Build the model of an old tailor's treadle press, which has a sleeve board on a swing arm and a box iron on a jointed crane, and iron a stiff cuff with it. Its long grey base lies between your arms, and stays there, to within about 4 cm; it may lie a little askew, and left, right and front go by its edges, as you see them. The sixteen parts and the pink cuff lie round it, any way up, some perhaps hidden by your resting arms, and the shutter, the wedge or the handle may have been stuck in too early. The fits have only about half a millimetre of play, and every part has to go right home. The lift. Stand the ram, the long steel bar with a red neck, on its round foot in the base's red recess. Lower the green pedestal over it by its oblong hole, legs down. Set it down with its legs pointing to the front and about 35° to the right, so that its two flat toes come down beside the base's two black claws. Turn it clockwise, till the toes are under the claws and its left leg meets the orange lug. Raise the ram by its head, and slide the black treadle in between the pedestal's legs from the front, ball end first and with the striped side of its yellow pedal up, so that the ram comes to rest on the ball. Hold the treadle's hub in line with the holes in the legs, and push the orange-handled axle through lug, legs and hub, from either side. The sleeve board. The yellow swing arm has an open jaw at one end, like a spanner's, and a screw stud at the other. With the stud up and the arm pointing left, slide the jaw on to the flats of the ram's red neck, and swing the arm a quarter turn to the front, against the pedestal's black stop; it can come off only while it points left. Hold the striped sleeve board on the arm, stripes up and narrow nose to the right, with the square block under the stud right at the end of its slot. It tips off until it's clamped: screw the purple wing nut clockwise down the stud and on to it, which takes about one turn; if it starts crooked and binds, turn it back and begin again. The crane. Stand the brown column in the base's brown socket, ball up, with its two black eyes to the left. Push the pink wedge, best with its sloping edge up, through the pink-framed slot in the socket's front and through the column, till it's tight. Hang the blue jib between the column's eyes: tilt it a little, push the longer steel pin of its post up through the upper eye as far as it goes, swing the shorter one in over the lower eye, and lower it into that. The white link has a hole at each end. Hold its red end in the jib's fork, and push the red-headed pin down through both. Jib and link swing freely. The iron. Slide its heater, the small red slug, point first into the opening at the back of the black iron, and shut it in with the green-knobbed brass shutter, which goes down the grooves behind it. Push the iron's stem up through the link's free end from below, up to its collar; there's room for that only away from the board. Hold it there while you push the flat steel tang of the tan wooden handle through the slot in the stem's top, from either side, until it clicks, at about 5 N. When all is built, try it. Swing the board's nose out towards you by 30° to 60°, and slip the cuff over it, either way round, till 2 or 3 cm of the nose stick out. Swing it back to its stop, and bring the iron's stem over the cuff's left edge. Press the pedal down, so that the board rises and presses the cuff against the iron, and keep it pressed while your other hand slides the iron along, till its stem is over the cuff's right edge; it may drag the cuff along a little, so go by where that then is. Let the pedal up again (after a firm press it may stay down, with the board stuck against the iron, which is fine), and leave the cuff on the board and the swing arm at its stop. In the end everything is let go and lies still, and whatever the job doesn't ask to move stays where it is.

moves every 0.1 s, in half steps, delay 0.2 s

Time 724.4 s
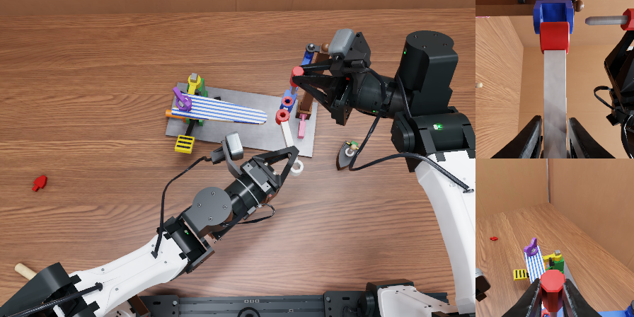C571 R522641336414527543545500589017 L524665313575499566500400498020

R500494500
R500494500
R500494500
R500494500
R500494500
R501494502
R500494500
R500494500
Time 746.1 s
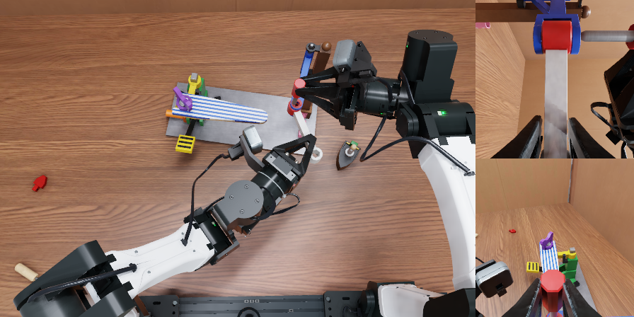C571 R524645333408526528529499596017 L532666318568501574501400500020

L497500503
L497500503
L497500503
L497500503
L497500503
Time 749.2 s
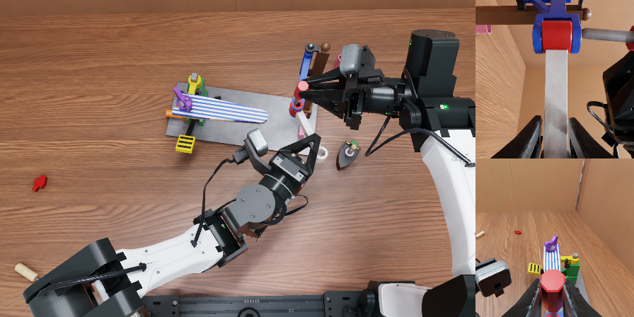C571 R524645332405521522521492597017 L533666318563501578501400500020

R504506502492506494490
R507510502482510489490
R505512503486508491490
R502514506495504494490
R500510500
R497502497
R497500497
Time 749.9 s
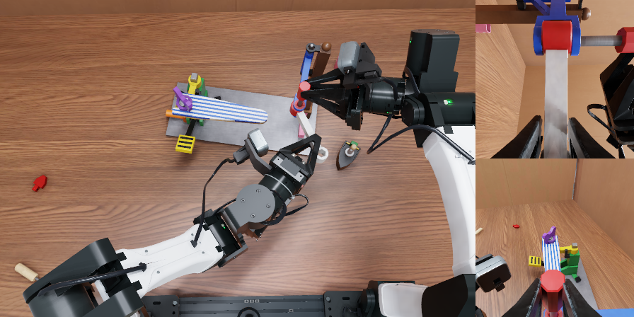C571 R525647333407528525525498597017 L534666318563501577501400500020

R497500497
R497500497
R497500497
R497500497
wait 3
R499506498
R499512498
R500516497
R500522497
R500528497
R500532497
R500530497
R499528496
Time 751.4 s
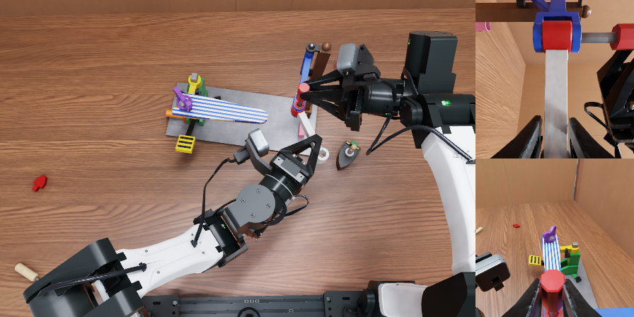C571 R525649333407528524525498597017 L534666318564501577502400500020

R499526496
R499526496
R499524496
R499522496498500501490
R502522496
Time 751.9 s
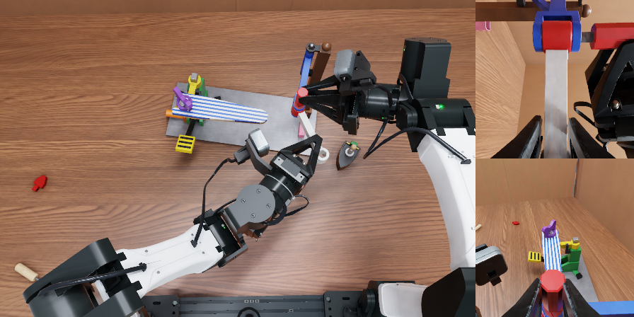C571 R525653333407528524525498597017 L534666318564501577502400500020

R502520496
R500516494
R499514496
R499512496
R500510494
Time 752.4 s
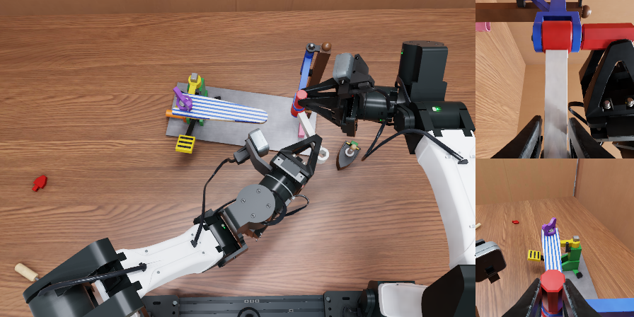C571 R525655333407528524525498597017 L534666318564501577502400500020

R500510494
R500510494
R500510494
R499510496
R499510496
R500510494
R500510494
R500510494
R499510496
R499510496
R500510494
R500510494
R500510494
R499510496
R499510496
R500510494
R500510494
R499510496
R499510496
R500510494
R500510494
R500510494497500503526
R500510494497500503526
R499510496497500503519
R499506496
R508504491
R516504488496500501500
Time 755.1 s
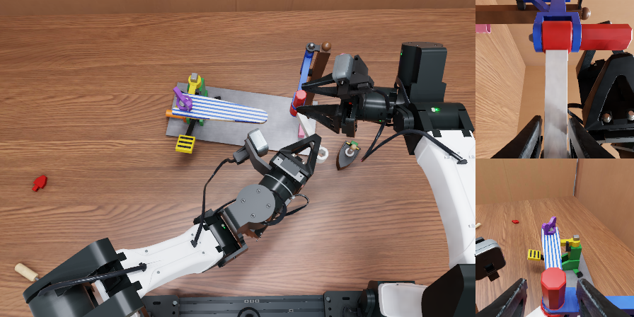C571 R525655333407528524525499597042 L534666318563501578501400500020

R525500486
R530488489
R533476492511496504500 L493500498500508500490
R533466495515494505500 L483500496501516502490
R530466495518494505500 L476500494501522502490
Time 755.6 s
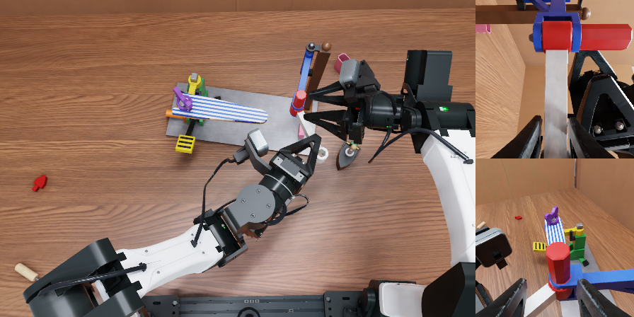C571 R530658330408532524527508596042 L534666318563501577501400500020

R527466495520494504500 L476500494501524502490
R517470495520494504500 L488500489501522502490
R508472501521494506500 L494500487501522502490
R501476502517494507500 L492500488501522502490
R501478502511496506500 L489500491501522502490
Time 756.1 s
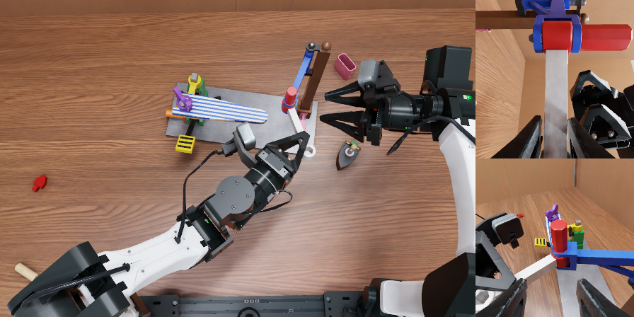C571 R535656329408531523526505596042 L529666319570500571501400499020

R501478502510498505500 L488500489500520503490
R501478502508498506500 L488500489500520503490
R500478500508498506500 L488500489501518502490
R500480500508498506500 L495500488501514502490
R500480500508498506500 L501500489500512500490
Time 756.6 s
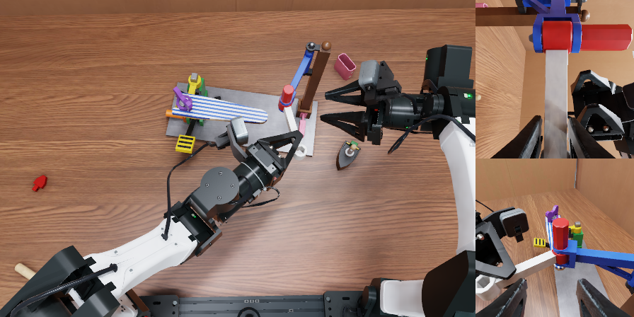C571 R535656329408531523525503597042 L525666320576501565502400500020

R501480502508498506500 L501500489500508500490
R500480500508498506500 L501500492500506500490
R500480500508498506500 L499500493
R500480500507498508500 L499500493
R500480500507498508500 L499500493
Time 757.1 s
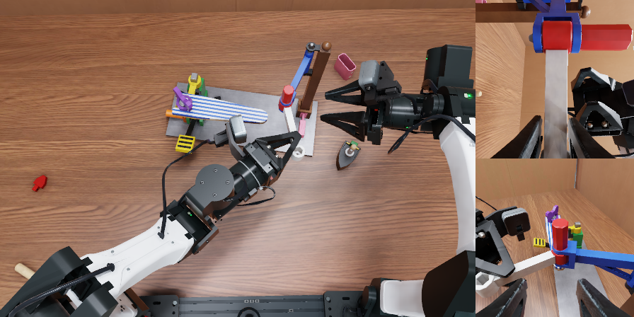C571 R535656329408531523525503597042 L525666319578501563502400500020

R500480500508498506500 L499500493
R500480500508498506500 L499500493
R500480500507498508500 L499500493
R500480500507498508500 L499500496
R500480500508498506500
R501480502508498506500
R501480502508498506500
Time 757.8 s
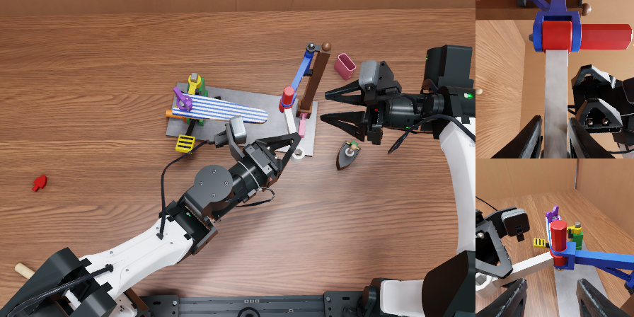C571 R535656329408531523525503597042 L525666319579501562502400500020

R501480502507498508500
R501480502505500506500
R500480500505500506500
R500480500505498506500
R500480500505498506500
R500480500508498506500
R501480502508500506500
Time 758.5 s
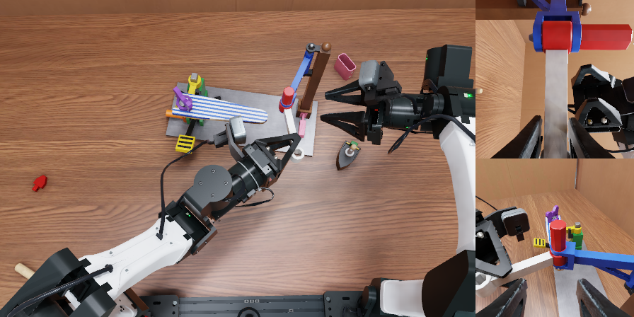C571 R535656329408531523525503597042 L525666319579501562502400500020

R501480502508500506500
R500482500505498506500
R500482497505498506500
R502482499505498506500
R500480500508500506500
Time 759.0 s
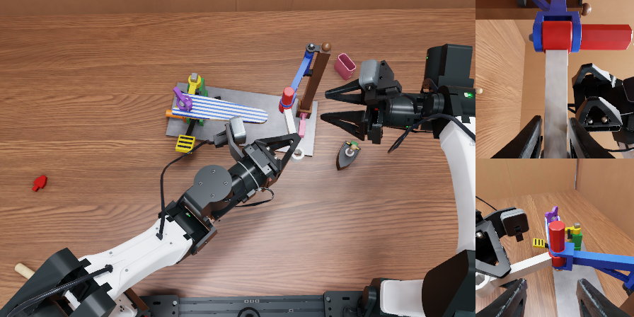C571 R535656329408531523525503597042 L525666319579501562502400500020

R501480502508500506500
R500482500505500506500
R500482497504498507500
R500482497504498507500
R504498478498500504530 L500500500500500500536
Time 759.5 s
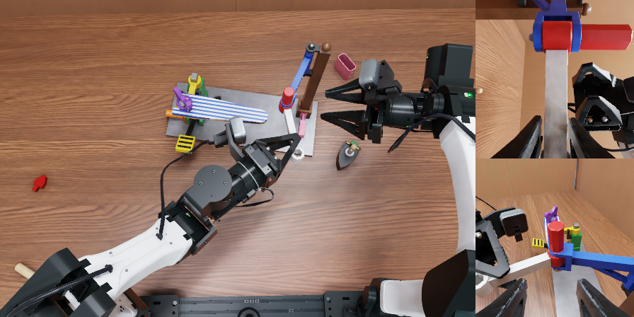C571 R535655330408531523525502597042 L525666318579501562502400500020

R508514458491500502530 L500500500500500500536
R514522443489502496513 L500500500500500500525
R516522433492504491500
R517530435491508481500 L490498495
R516544436485510476500 L481498487
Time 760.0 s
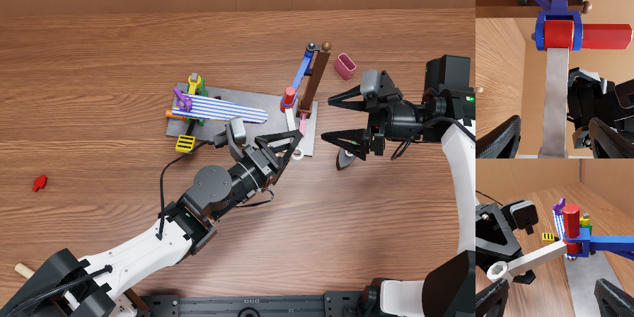C571 R537660322408534520526514595071 L525666318579501561502400500054

R515562444478516472500 L470496478
R516572454472520471500 L465498475
R517576461468524470500 L458500476500500503500
R516578467468528470500 L453502480500500506500
R512578468471530470500 L448498487499500514500
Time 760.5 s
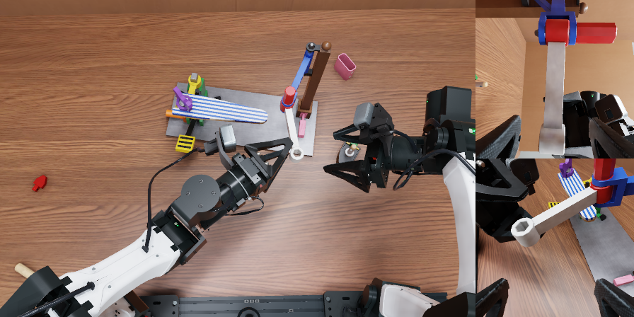C571 R540670311418553522537521590071 L519666313579502561502400501054

R511576470471532470500 L447498491499502523500
R512574474471536470500 L442494495502502527500
R514576477472540471500 L443484499507504529500
R518574479475544471500 L444474503511506530500
R521572479478546472500 L444460506514510531500
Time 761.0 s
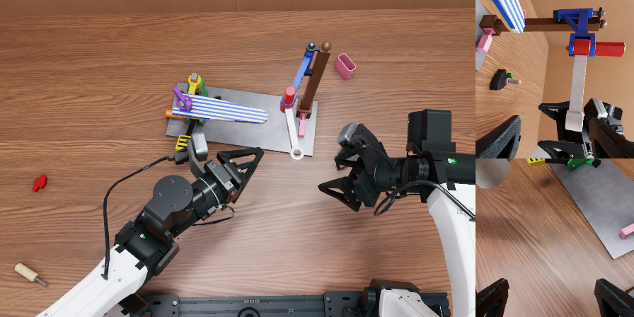C571 R542685306435572523556525579071 L504672311575523562520403512054

R522568483482548473500 L441458506515510532500
R524566485485550473500 L441460506515512535500
R525562486489552472500 L437462507515514538500
R528558489492552473500 L433462508516514542500
R530552492497554476500 L429462509517516544500
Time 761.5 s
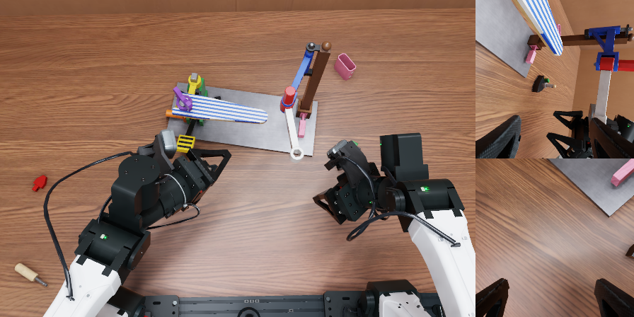C571 R544698302457586528577519560071 L488673311568545558543412519054

R530548495500556476500 L427466514517516546500
R526532496502544485500 L454468517519516534500
R527530500505544485500 L452474518518516535500
R525530502510546484500 L438482514510512539500
R521524500509536486500 L449482518511510533500
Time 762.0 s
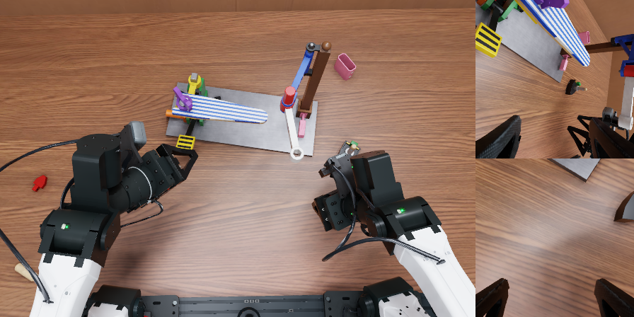C571 R547707300478591535592507539071 L474671310557561555564425517054

R525522502512542487500 L443480520513512536500
R525520505518544487500 L428484518508510543500
R521518503515538490500 L439486521509508537500
R527516503518542490500 L435486523510508542500
R528514508523544490500 L421490519505506546500
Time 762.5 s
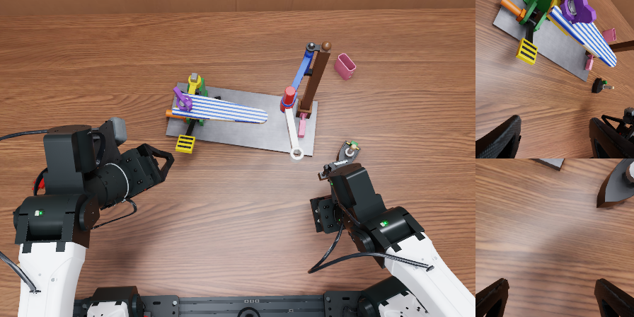C571 R549712299495591542598496520071 L462671310546573551578439516054

R525512505517536493500 L432490520505506539500
R527510506520540493500 L428492521504506541500
R524510509525542492500 L417494517501506547500
R522512504522534494500 L429492517503506540500
R528508508526538493500 L424492516501506544500
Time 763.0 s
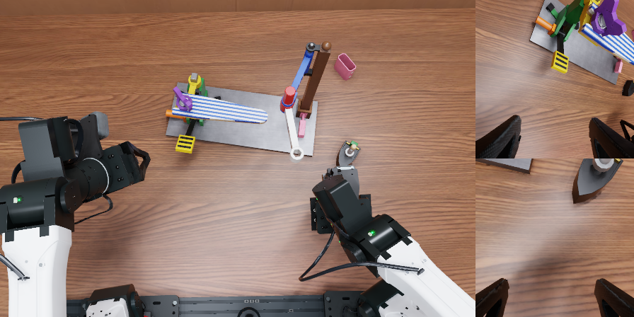C571 R551714300509586550599489501071 L449671310530582549589457516054

R528504510532540494500 L414494514500506548500
R524502509526534496500 L428492515500504540500
R528500510530536495500 L427494514499504541500
R525498513536538495500 L421492510496504544500
R526498517540540497500 L421492510496504541500
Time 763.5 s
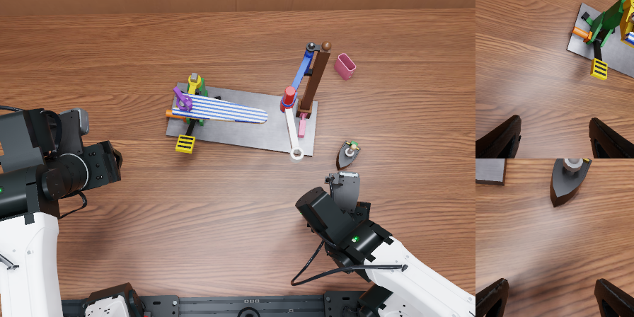C571 R553715301522578558597486482071 L438671311513587548596477514054

R528494520544542499500 L430492511496504535500
R528490532548542500500 L444492509497504530500
R526490536551540501500 L454490511498504525500
R524490540545534500500 L465488512500502518500
R524492537537526497500 L472488514502502514500
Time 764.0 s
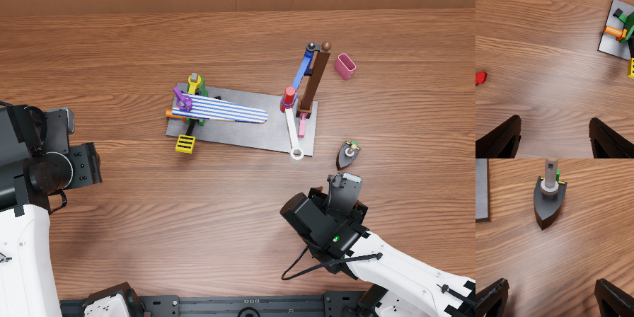C571 R554716307536563569591493459071 L428672310499589545599494513054

R524492527526520496500 L479486516502500511500
R524494521517514495500 L482486516501500510500
R518492521513510497500 L483486517502500509500
R516494518510508496500 L485488516502500509500
R513494515508506493500 L486488515502500509500
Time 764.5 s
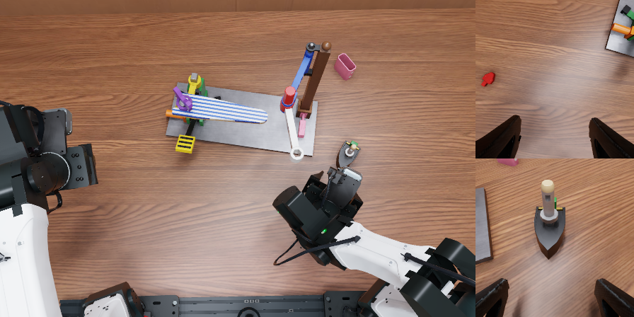C571 R554716314542553574587501450071 L426672310497590544599497513054

R510492518507504496500 L485488513502500509500
R506490522509504498500 L483488514504500507500
R504490523509504498500 L486488515502500506500
R505490517506504498500 L486488515502500506500
R502486514507504499500 L486488515502500506500
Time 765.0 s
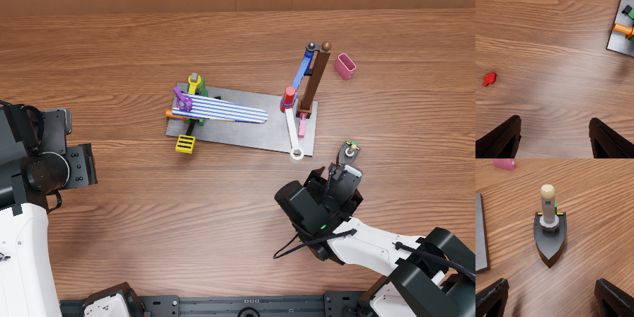C571 R555718316543552573586500449071 L426672310497590544599497513054

R501484513508504501500 L486488515502500509500
R502486511508504501500 L486488515502500509500
R502484509508504501500 L486488515502500509500
R502484511508504501500 L486488515502500506500
R502484511508504501500 L486488515502500506500
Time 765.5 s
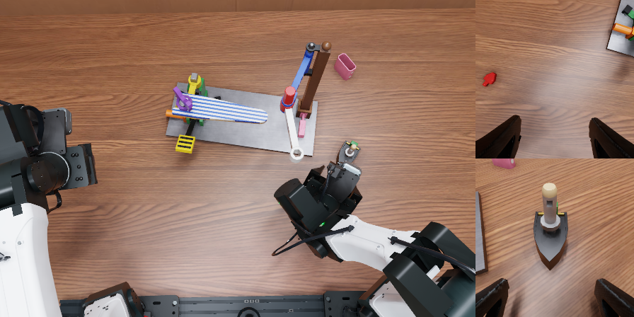C571 R555718317544552573586499449071 L426672310497590544599497513054

R502484511508504501500 L486488515502500506500
R504484510508504501500 L486488515502500509500
R502484509508504501500 L486488515502500509500
R502484509508504501500 L486488515501500507500
R504484510508504501500 L486488515502500506500
R504484510508504501500 L486488515502500506500
R502484509508504501500 L486488515502500506500
R502484509508504501500 L486488515504500507500
R504484510508504501500 L486488515502500509500
R504484510508504501500 L486488515502500509500
R502484509508504501500 L486488515502500506500
R502484509508504501500 L486488515502500506500
R502484509508504501500 L486488515502500506500
R502484509508504501500 L486488515502500509500
R504484510508502501500 L486488515502500509500
R502486509508502501500 L486488515502500509500
R502488506506502500500 L486488515502500506500
R503490503 L486488515502500506500
R503490503 L486488515502500506500
R509494516 L486488515502500506500
R515498527506502500500 L486488515502500509500
R522508534 L486488515502500509500
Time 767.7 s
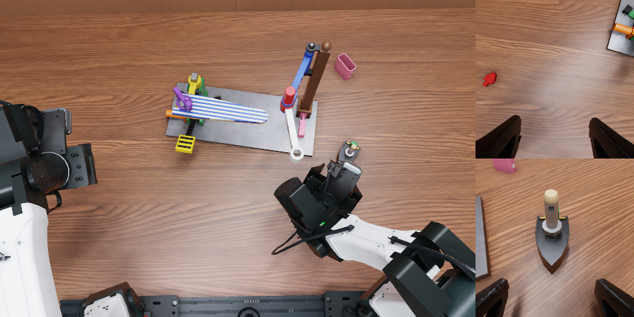C571 R556717318544551574586501448071 L426672310497590544599497513054

R526520533496498495500 L486488515502500506500
R525530529492496494500 L486488515502500506500
R523532523489494494500 L486488515502500506500
R516532515490492495500 L486488515502500509500
R511526512492492497500 L486488515502500509500
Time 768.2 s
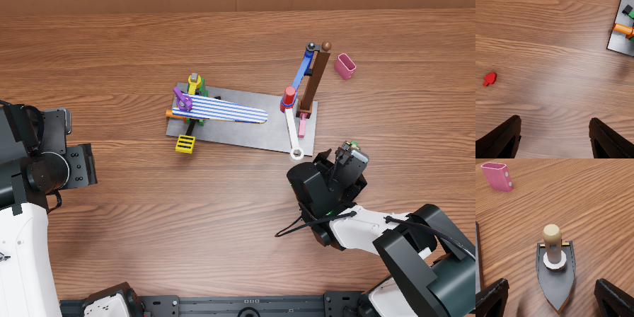C571 R560718327547547575583505445071 L426672310497590544599497513054

R509524508492492497500 L486488515502500506500
R508522506493494498500 L486488515502500506500
R507520505494496500500 L486488515502500506500
R507518505494496500500 L486488515502500509500
R507516508496496501500 L486488515502500509500
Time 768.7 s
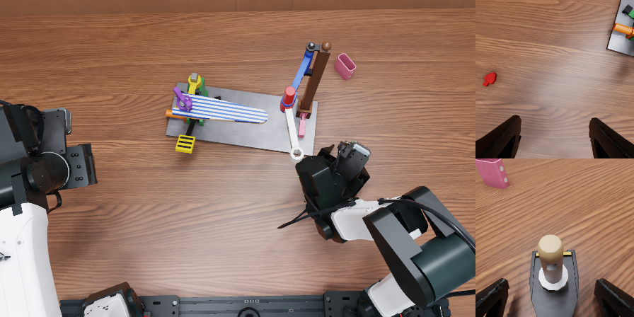C571 R563721330546548575584502446071 L426672310497590544599497513054

R505514509 L486488515504500507500
R500512506 L486488515502500506500
R497508503 L486488515502500506500
R495504504 L486488515502500506500
R495502504 L486488515504500507500
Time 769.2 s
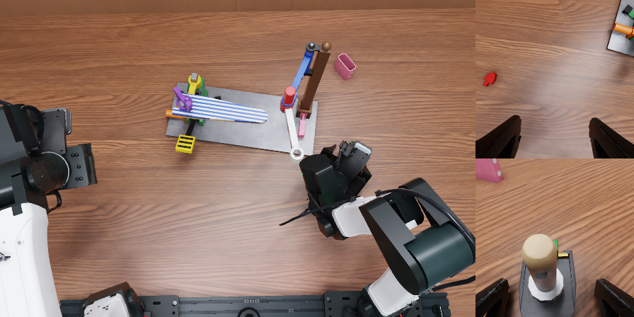C571 R564723331547549574584501446071 L426672310497590544599497513054

R497502503 L486488515502500509500
R497502503 L486488515501500507500
R497502503 L486488515502500506500
R497502503 L486488515502500506500
R497502503 L486488515504500507500
L486488515504500507500
L486488515502500509500
L486488515502500509500
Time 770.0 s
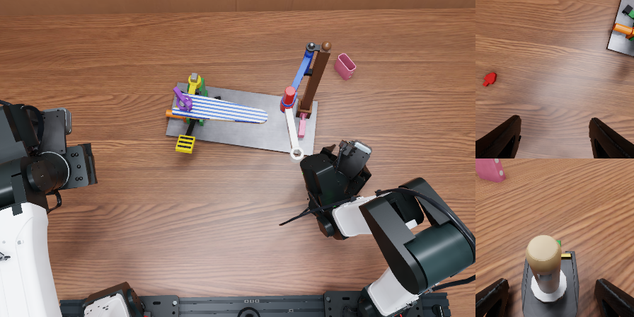C571 R564723331545549574585502447071 L426672310497590544599497513054

L486488515502500506500
L486488515502500506500
L486488515502500506500
L486488515504500507500
L486488515502500509500
L486488515501500507500
L486488515502500506500
L486488515502500506500
L486488515504500507500
L486488515502500509500
L486488515502500509500
L486488515504500507500
L486488515502500506500
R502500499500500500460 L488488513502500506500
R502502499500500500460 L488488513502500506500
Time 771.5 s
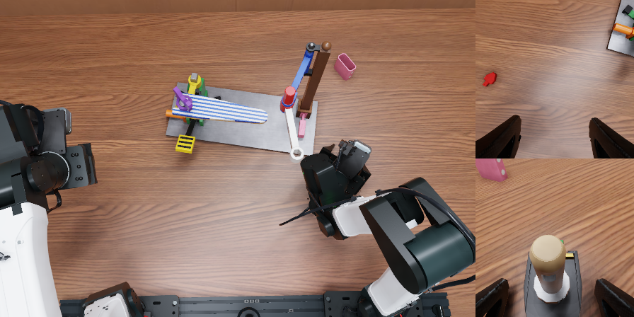C571 R563723332545550575585502448071 L426672310497590544599497513054

R500502497499500498460 L486488515504500507500
R500502497499500498461 L486488515504500507500
R500502497499500498461 L486488515502500509500
R500502497499500498461 L486488515502500509500
L486488515502500506500
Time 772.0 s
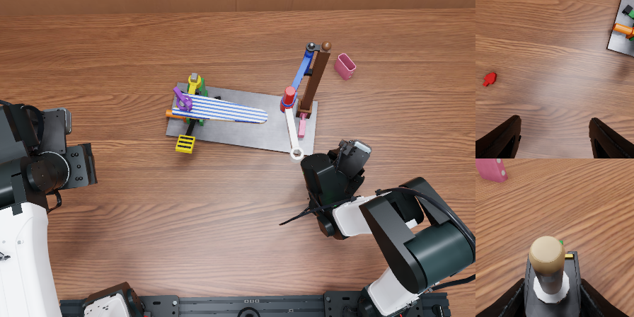C571 R563723332545549575585502448040 L426672310497590544599497513054

L485488513502500506500
L488488513502500506500
L486488515504500507500
L486488515504500507500
L486488515502500509500
L486488515501500507500
L485488513502500506500
L486488515502500506500
L488488513502500506500
L486488515504500507500
L486488515504500507500
L488488513504500507500
L488488513502500506500
L488488513501500507500
L488488513504500507500
L486488515504500507500
L485488513502500506500
L488488513502500506500
L488488513504500507500
L488488513504500507500
L488488513502500506500
L488488513502500506500
L488488513504500507500
L488488513504500507500
R502478499501500502490 L504492505499498496489
R502456496503500500490 L523496496494494484489
R502434499508500503490 L536492495489490472494
R501418507515502508490 L542482506491486465500
